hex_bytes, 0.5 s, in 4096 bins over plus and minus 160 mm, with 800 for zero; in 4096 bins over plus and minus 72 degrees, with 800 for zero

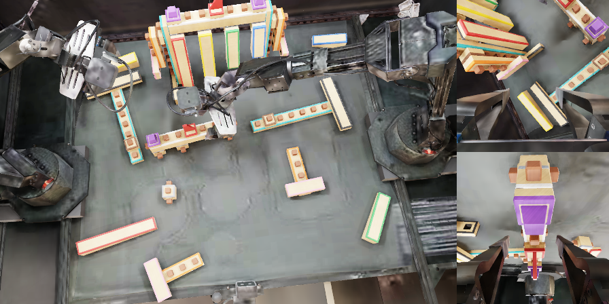R -73 830 356, -48 87 -13, 25 0 -97, 63. L -273 693 434, 41 87 28, -37 44 -82, 63. Camera 910, -1 95 32, 100 1 0

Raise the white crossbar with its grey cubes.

80580480A80080080000680D80B8098048047FB000
